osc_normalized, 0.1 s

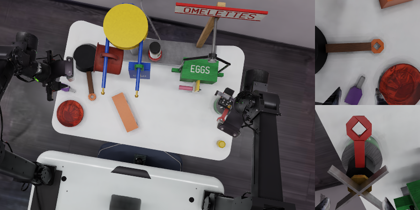R 345 -312 154, 3 -2 -100, 33 94 0, 53. L 338 273 125, -6 -42 -91, -95 -26 19, 35. Camera 262 -67 999, 5 1 -100, 16 -99 0

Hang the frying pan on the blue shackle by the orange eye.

[0.000, 0.000, 0.000, 0.000, 0.000, 0.000, -0.17, 0.019, -0.032, -0.041, 0.058, -0.087, -0.257, 0.18]
